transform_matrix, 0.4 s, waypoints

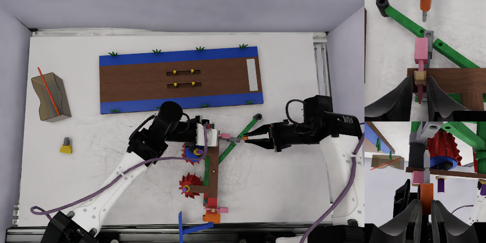R 352 -216 152, -1 66 -75, -99 -11 -8, 12. L 362 -107 143, -3 -94 -33, -100 5 -3, 12. Camera 310 -6 841, 13 -1 -99, 0 -100 1
right matrix: 0.139 -0.990 -0.012 0.352 -0.740 -0.112 0.664 -0.216 -0.659 -0.083 -0.748 0.152; gripper: 0.012
left matrix: -0.039 -0.999 -0.035 0.362 -0.326 0.046 -0.944 -0.107 0.945 -0.025 -0.327 0.143; gripper: 0.012

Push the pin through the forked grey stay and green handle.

right matrix: 0.063 -0.997 -0.042 0.350 -0.699 -0.074 0.711 -0.213 -0.712 -0.015 -0.702 0.136; gripper: 0.000
left matrix: -0.014 -0.999 -0.037 0.361 -0.340 0.040 -0.940 -0.105 0.940 -0.001 -0.340 0.138; gripper: 0.000
